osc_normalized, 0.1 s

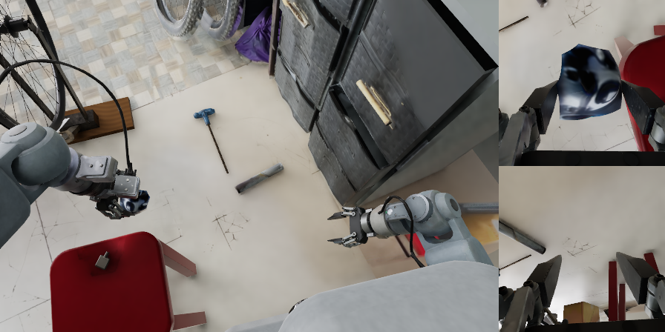R 256 -183 242, 16 52 -84, -96 29 -1, 59. L 396 300 409, -2 -22 -97, -97 25 -4, 63. Camera 114 81 1194, 37 -8 -93, -21 -98 0

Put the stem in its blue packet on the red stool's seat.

[0.000, 0.000, 0.000, 0.000, 0.000, 0.000, -0.18, -0.082, 0.033, 0.003, 0.006, 0.003, -0.079, 0.57]
